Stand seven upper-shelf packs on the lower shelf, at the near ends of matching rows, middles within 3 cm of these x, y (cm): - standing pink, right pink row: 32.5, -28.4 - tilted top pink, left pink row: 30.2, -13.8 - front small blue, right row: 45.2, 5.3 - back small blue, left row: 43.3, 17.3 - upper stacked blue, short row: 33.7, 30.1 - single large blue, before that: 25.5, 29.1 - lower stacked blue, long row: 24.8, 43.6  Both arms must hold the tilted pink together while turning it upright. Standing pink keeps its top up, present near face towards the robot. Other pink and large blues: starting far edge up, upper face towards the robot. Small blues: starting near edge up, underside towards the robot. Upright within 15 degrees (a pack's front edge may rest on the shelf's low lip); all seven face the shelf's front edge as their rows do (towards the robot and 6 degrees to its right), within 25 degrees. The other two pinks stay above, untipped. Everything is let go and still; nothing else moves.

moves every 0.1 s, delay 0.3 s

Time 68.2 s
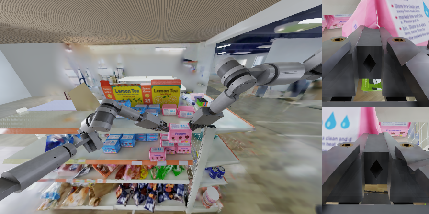C526 R544593357488585551599511505000e626506331 L510595359565566538576444467000e398584345 E500526

R500512498500501498500 L504512499500499502500e510511495
R500512499 L504513499
R499513500500500499500 L504513499500499501500
R499513500 L504513499500498502500
R500513500500500499500 L504512499
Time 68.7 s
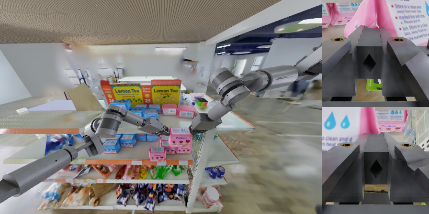C526 R546600356492586551600508502000e622506332 L511603358562568539579447468000e401588343 E500526

R500513500500501499500e490497500 L504512500500499501500
R500513500501501499500e489496499 L504513500500499502500
R499513500501500499500 L504513499e508511494
R499512500500500499500 L503513499499499501500e508512493
R499512501 L503513500499499502500
